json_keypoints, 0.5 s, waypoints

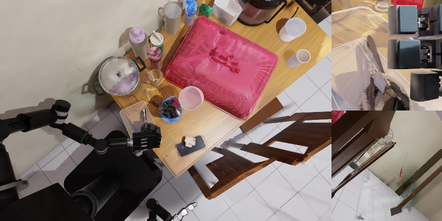R 342 -470 185, 93 -1 -35, 2 100 1, 114, tips -112 -40 144, -162 -174 130, -136 -195 131, -110 -215 123. L 437 31 46, 25 58 -77, 97 -21 16, 0, tips -109 76 122, -92 88 97, -55 88 99, -34 108 99. Camera 507 -60 1286, 8 8 -99, 69 -72 0
{"right": {"points": [229.3, -468.9, 227.9, 340.4, -537.2, 184.3, 342.7, -403.2, 186.2], "thumb": [-111.8, -40.3, 144.2], "index": [-161.6, -173.8, 130.4], "middle": [-135.8, -195.1, 130.7], "ring": [-109.6, -214.5, 122.9]}, "left": {"points": [406.9, -38.5, 139.2, 446.6, 29.0, 47.8, 427.3, 33.2, 44.7], "thumb": [-109.4, 75.5, 122.3], "index": [-92.4, 87.6, 97.2], "middle": [-55.1, 88.3, 99.3], "ring": [-33.9, 107.9, 98.6]}}

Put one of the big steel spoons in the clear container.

{"right": {"index": [-161.5, -173.7, 130.5], "middle": [-135.7, -194.9, 130.8], "ring": [-109.1, -214.0, 123.1]}, "left": {"points": [406.3, -38.5, 137.7, 446.2, 28.0, 45.6, 427.0, 32.3, 42.6], "index": [-92.9, 88.3, 97.8], "middle": [-55.2, 88.3, 98.8], "ring": [-33.7, 107.6, 98.3]}}
